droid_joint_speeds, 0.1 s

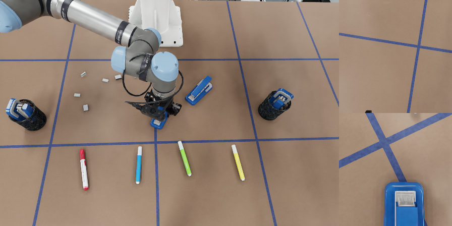R joints 29 -33 64 -81 110 93, 481 19 18, -1 0 -100, -44 -90 0, 54. L joints -92 -88 -97 -85 -133 -9, 479 834 253, 2 5 -100, 11 -99 -5, 88. Camera 852 -10 807, -42 6 -91, 5 100 5

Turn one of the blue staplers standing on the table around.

[0.03, -0.03, 0.13, -0.10, 0.06, -0.02, 0.20, -0.20, -0.03, -0.50, 0.46, -0.02, 0.23, 0.00]
